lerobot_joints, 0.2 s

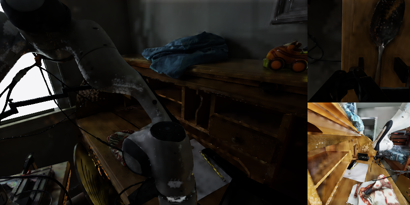R joints 36 46 -50 -129 66 152 4, 485 -205 15, 5 -14 -99, 91 41 -1, 47. Camera 369 -393 521, 28 88 -39, 94 -33 -7
{"j1.pos": 36.4, "j2.pos": 46.5, "j3.pos": -49.7, "j4.pos": -128.6, "j5.pos": 65.8, "j6.pos": 152.0, "j7.pos": 3.5, "grip.pos": 56}

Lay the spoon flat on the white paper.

{"j1.pos": 36.7, "j2.pos": 45.1, "j3.pos": -49.8, "j4.pos": -130.1, "j5.pos": 66.8, "j6.pos": 152.7, "j7.pos": 1.6, "grip.pos": 55}
